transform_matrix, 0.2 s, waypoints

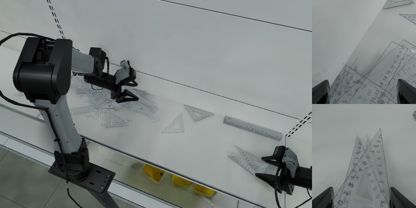R 225 -238 36, 16 81 -57, 98 -19 1, 60. L 347 273 54, 37 -73 -57, -89 -46 2, 71. Camera -122 -1 725, 54 21 -82, 37 -93 0
right matrix: 0.097 0.982 0.160 0.225 0.561 -0.187 0.806 -0.238 0.822 0.011 -0.570 0.036; gripper: 0.060
left matrix: 0.278 -0.885 0.373 0.347 -0.496 -0.465 -0.734 0.273 0.823 0.019 -0.568 0.054; gripper: 0.071

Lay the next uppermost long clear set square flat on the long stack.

right matrix: 0.117 0.982 0.146 0.219 0.561 -0.187 0.806 -0.236 0.819 -0.012 -0.573 0.029; gripper: 0.056
left matrix: 0.294 -0.885 0.360 0.343 -0.490 -0.463 -0.738 0.270 0.821 0.040 -0.570 0.044; gripper: 0.072
